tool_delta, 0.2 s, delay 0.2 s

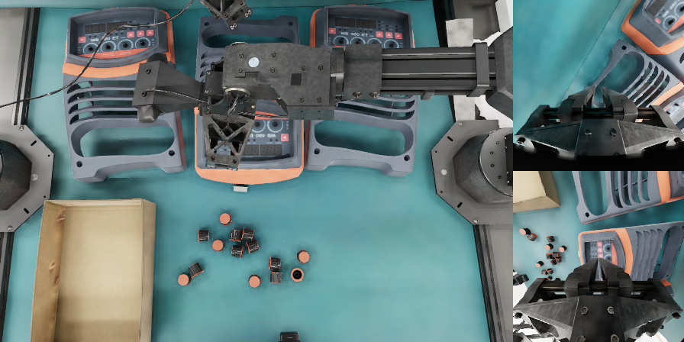R -43 539 179, -16 99 2, 10 -1 99, 2. L -46 561 418, 24 96 17, 58 -1 -81, 10. Camera 675, 1 98 20, 100 -1 0

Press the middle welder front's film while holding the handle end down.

R470510496500491502498 L506506506500503502501
